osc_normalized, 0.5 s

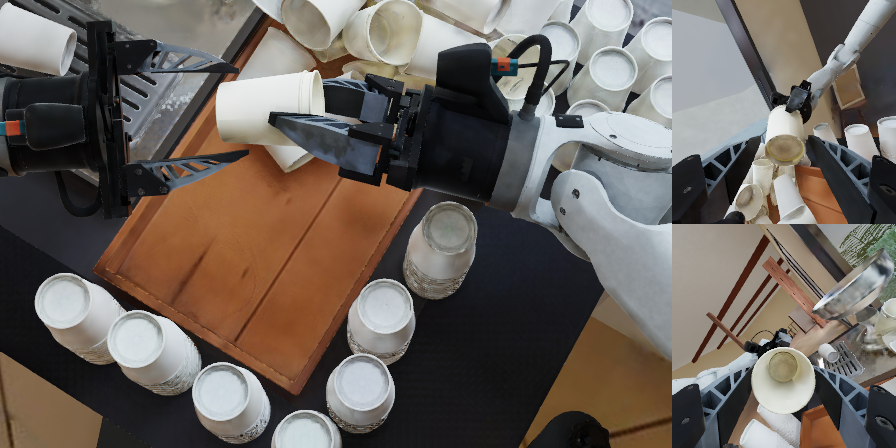R 431 114 220, 5 100 6, 71 1 -71, 58. L 423 168 218, 24 -97 -1, -89 -22 -41, 58. Camera 143 28 959, 27 5 -96, 19 -98 0

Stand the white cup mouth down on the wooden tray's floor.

[0.000, 0.000, 0.000, 0.000, 0.000, 0.000, -0.37, 0.009, -0.040, -0.003, 0.000, 0.000, 0.000, -0.45]
